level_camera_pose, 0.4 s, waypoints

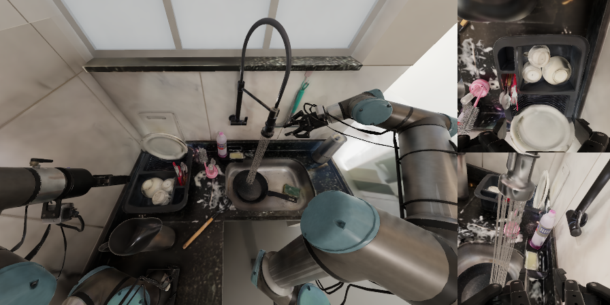R 293 467 469, -74 65 16, -6 -31 95, 40. L -403 429 188, -1 89 46, -100 0 -2, 88. Camera 853, 0 82 58, 100 0 0
R573617367426565516494469595040 L399607297499589546400500498088

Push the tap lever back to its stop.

R546619381415546526525492596040
